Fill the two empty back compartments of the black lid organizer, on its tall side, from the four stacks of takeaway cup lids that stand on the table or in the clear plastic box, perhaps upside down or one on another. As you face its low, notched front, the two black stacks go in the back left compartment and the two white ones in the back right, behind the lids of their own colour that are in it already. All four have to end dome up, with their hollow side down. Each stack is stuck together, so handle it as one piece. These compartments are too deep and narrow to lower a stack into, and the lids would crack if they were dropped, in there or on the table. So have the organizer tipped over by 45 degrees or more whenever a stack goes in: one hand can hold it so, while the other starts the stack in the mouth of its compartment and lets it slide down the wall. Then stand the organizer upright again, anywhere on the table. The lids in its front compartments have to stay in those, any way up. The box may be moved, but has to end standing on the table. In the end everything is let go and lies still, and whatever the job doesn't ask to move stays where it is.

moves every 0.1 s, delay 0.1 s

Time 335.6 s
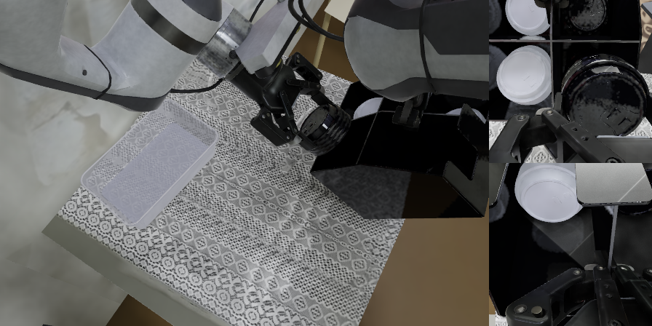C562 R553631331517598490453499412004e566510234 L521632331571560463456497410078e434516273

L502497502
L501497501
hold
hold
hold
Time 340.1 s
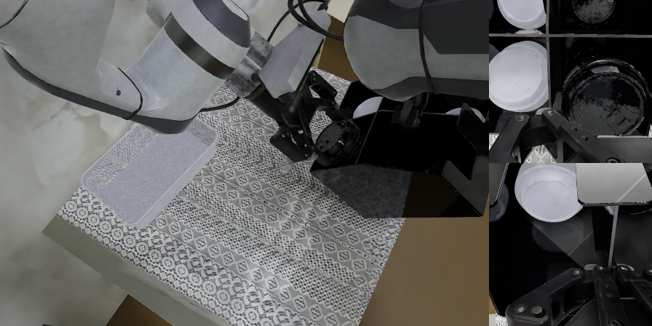C562 R552631331517598490453499412004e566510234 L527640329570562466457499410078e438518276

L498500499500500501510
L498500499500500501510
L499500498
L499499497
L500499497
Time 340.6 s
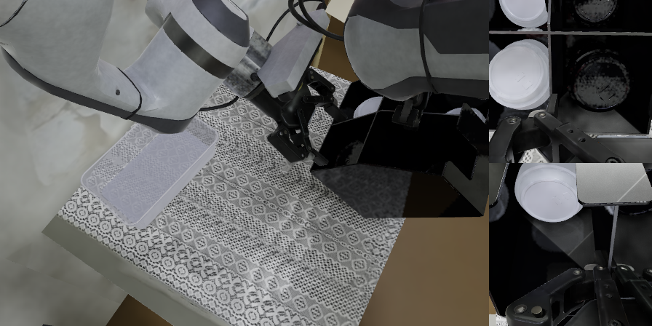C562 R553631331517598490453499412004e566510234 L527640329570562466457499409088e438518276

L500499497
L500499497
L500499497
L500499498
L500499498
L500498498
L500498499
L493492503
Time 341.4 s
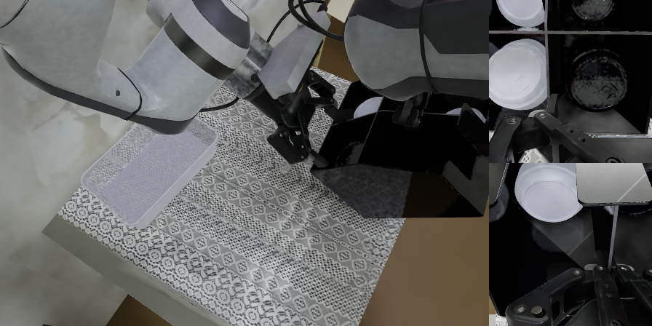C562 R553631331517598490453499412004e566510234 L527641329570563466457498410088e438518276

L486485507
L474473513
L463463517
L454452518499500500500
L448447518500500501500
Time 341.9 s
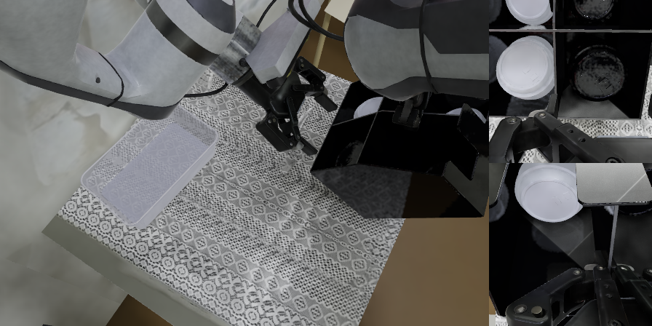C562 R553631331517598490453499412004e566510234 L521635333569564466457499410088e435516273

R498502501503500504496 L454451513
R496503501505500508496 L461457509
R491507503509500515496 L476472502
R487509503512500521496 L487486498
R485512503514500525496 L494495496
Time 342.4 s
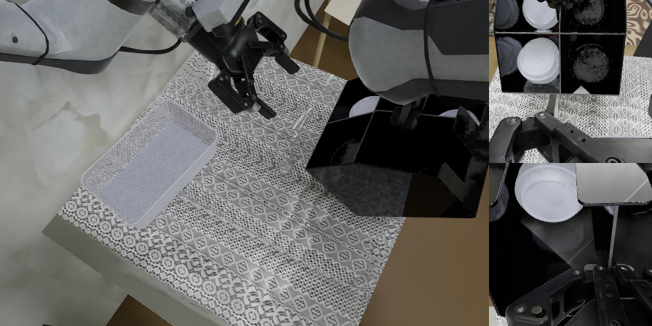C562 R551633332510599493452499412004e566510233 L507619339568566468458500409088e429512264

R484513503515500526496 L497499495
R484516504516500525496 L498500496
R483519505517500525496 L498499499
R485522505517501524496 L498499501
R488525506517501523496 L499499502
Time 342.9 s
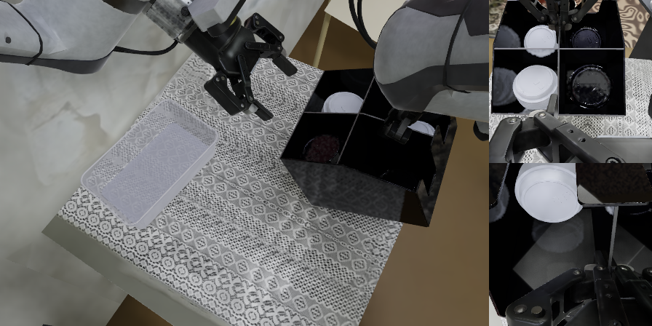C562 R543639333476597508453496412004e568510232 L506619337568565467457498410088e428512263

R493529508516502522496 L500499502
R498533509516502521496
R503533510514502517496 L501500502
R507531510511502513496 L501500502
R507523510507502508496 L501500502
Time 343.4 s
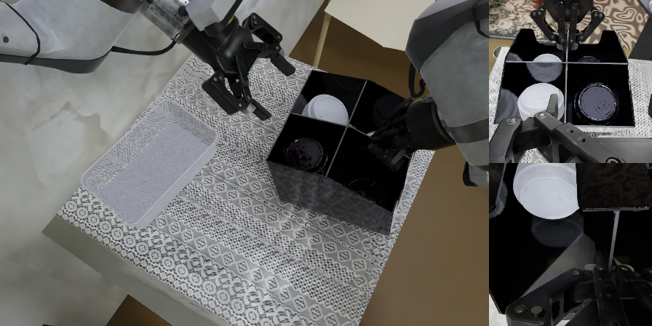C562 R538648332449583524454498411004e568511238 L505619337568565466458498409088e428512263

R506516510504502504496 L501500502
R505511509502502501496 L501500502
R505509507
R506508506
R506508505
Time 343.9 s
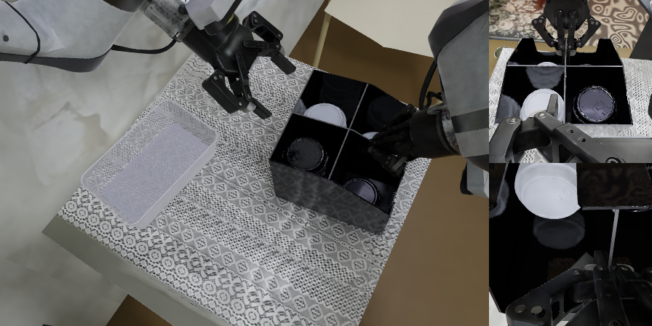C562 R538651334445579527455499411004e568512243 L505618338568565467457499410088e428512264

R506508504
R506508504
R506507503
R506506502
R505504501
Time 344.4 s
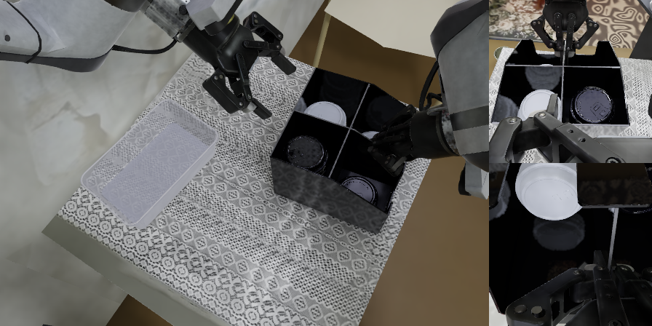C562 R538653335445578529453499412004e568512244 L505619338568565466457498410088e428512264

R503502500
R502501500
R502501499
R502501499
R502501499
R502501499
R502501499
R502501499
R501501499
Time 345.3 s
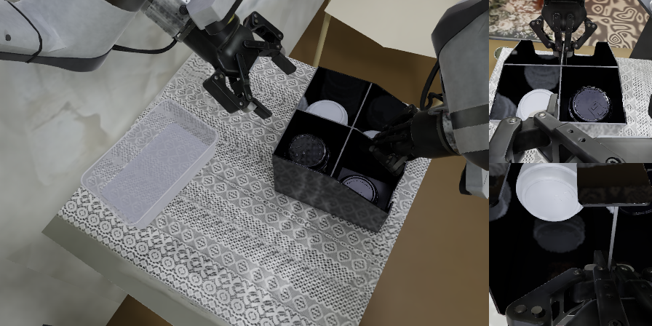C562 R539653335445579529453500412004e568513245 L506619338568565466457498410088e428512264

R501501498
R501501498
R501501498500500500540
R501501498500500500540
R500501498500500500540
R498500498500499501535
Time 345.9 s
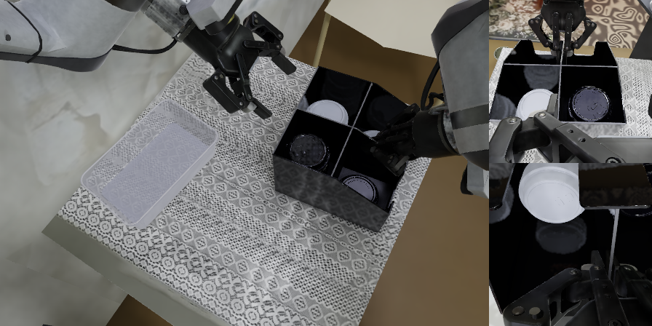C562 R540653336447579530452500412014e568513245 L506619338568565466457498410088e428512264

R495500497500499502525
R495500497500499502516
R495500497500499502507
R495499497
R496499497
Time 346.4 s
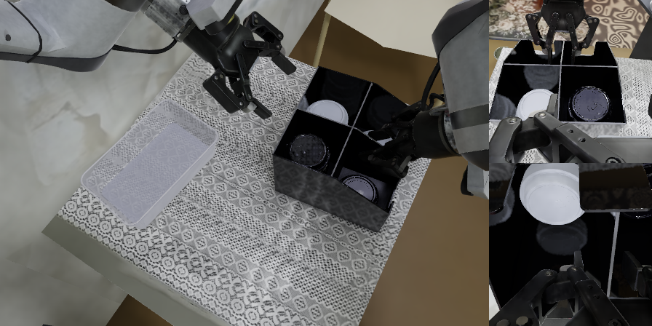C562 R540654335446579530452500412044e568513246 L506619338568565466457498410088e428512264

R497499498
R499499498
hold
hold
hold
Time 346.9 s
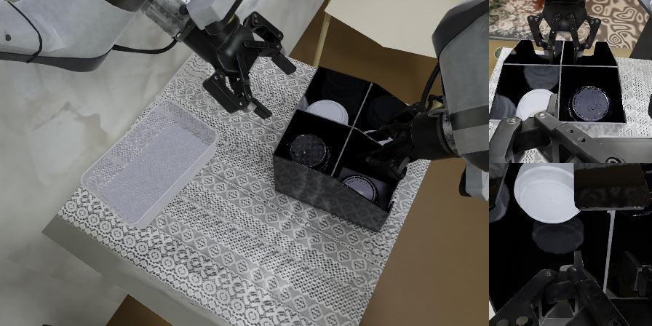C562 R539654335445578529453500412044e568512245 L506619338568565466457498410088e428512264

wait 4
R506490497
R511482494
R515464491498500497540
R517448489496500495540
R496435499492500486540
R479433506490500482531
R471444508491501481522
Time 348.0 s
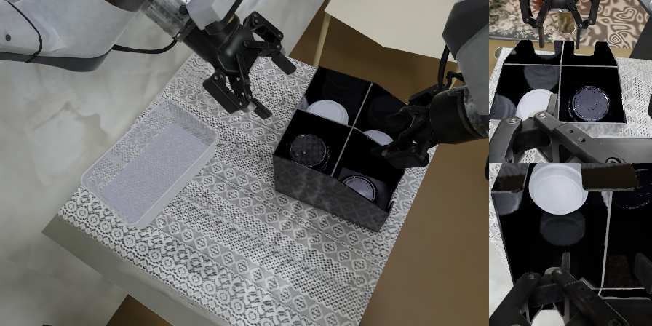C562 R543642335450583525454499411071e569510235 L506619338568565466457498410088e428512264

R462447515489502478513
R470460516491503482500
R467456523489503479500
R472460525489503479500
R472459528489503479500
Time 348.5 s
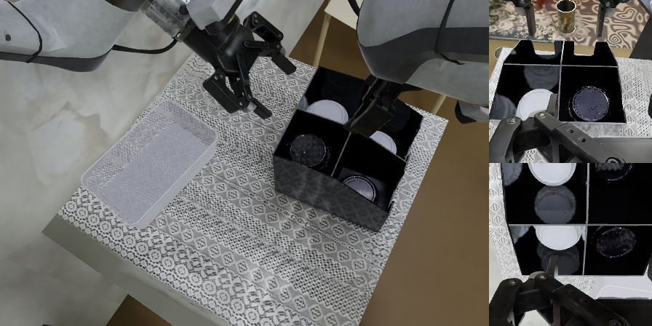C562 R531624337472595513455499410088e567509224 L506619338568565466457498410088e428512264

R479473525493504486500
R488487521496503492500
R497500517497503496500
R501504513498503497500
R501503512499502498500
